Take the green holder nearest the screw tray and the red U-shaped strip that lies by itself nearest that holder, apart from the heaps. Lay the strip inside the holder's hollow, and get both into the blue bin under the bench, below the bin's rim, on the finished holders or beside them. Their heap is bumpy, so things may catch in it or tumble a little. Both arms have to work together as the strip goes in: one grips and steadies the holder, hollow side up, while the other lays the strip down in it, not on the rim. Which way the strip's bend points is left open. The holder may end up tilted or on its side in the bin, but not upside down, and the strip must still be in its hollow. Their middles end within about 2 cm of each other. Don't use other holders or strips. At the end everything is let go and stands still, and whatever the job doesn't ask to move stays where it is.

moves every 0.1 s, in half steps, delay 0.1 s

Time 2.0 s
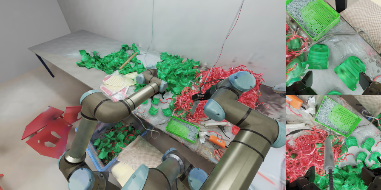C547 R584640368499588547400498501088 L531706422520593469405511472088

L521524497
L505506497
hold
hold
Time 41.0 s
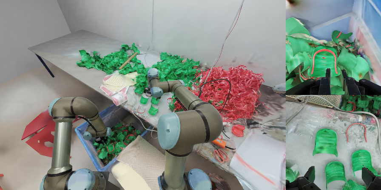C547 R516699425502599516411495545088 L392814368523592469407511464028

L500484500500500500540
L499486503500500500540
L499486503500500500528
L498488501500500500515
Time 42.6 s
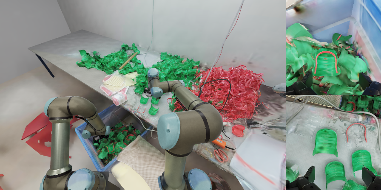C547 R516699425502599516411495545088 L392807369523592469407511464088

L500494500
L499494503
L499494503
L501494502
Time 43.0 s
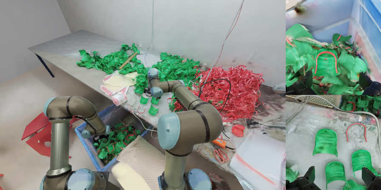C547 R516699425502599516411495545088 L392806369523592469407511464088

L500498500
hold
hold
hold
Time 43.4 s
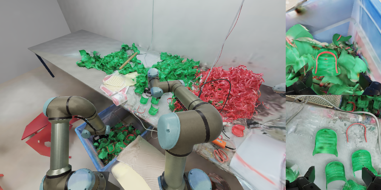C547 R516699425502599516411495545088 L392806369523592469407511464088

hold
hold
hold
hold
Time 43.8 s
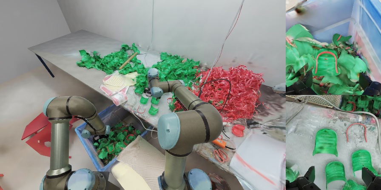C547 R516699425502599516411495545088 L392806369523592469407511464088

hold
hold
hold
hold
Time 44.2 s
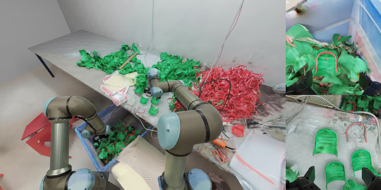C547 R516699425502599516411495545088 L392806369523592469407511464088

hold
hold
hold
hold
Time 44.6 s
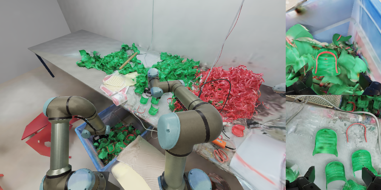C547 R516699425502599516411495545088 L392806369523592469407511464088

done
